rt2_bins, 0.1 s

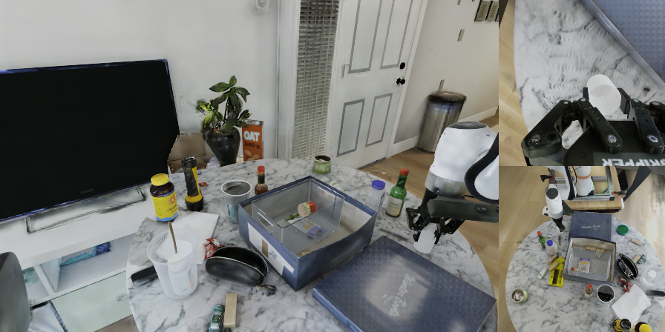R 330 -178 38, 0 0 -100, 84 55 0, 46. Camera 252 595 587, 65 -61 -45, -69 -72 -2

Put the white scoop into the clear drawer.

0 128 127 136 128 128 128 237
